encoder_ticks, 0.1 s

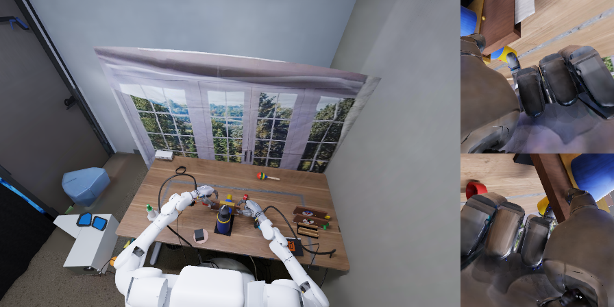R joints -57 -42 -25 -106 -11 0 4, 532 -85 119, 12 76 -64, -99 16 0, 14, tips -41 -156 224, -38 -177 223, -17 -148 123, 4 -150 118, 19 -160 112. L joints 39 45 26 -108 28 -1 -32, 553 61 153, -4 -34 -94, 99 -14 1, 32, tips -70 138 224, -69 181 224, -34 144 124, -13 145 122, 3 152 113. Camera -98 -29 1280, 69 1 -72, 5 -100 4
1394,1567,1769,842,1917,2046,2090,14,-41,-156,224,-38,-177,223,-17,-148,123,4,-150,118,19,-160,112,2494,2554,2348,824,2364,2041,1684,32,-70,138,224,-69,181,224,-34,144,124,-13,145,122,3,152,113

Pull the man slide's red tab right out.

1394,1567,1769,842,1917,2046,2091,29,-44,-151,226,-41,-184,225,-17,-148,123,4,-150,118,19,-160,112,2503,2539,2369,843,2382,2039,1709,31,-70,139,224,-69,180,224,-34,144,124,-13,145,122,3,152,113
